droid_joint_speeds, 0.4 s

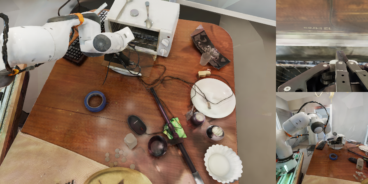R joints -16 62 45 -97 9 174 -76, 706 345 62, 31 63 -71, -91 41 -3, 0. Camera 711 -364 836, 3 45 -89, 100 -7 0

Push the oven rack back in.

[0.00, 0.00, 0.00, 0.00, 0.00, 0.01, 0.00, 1.00]
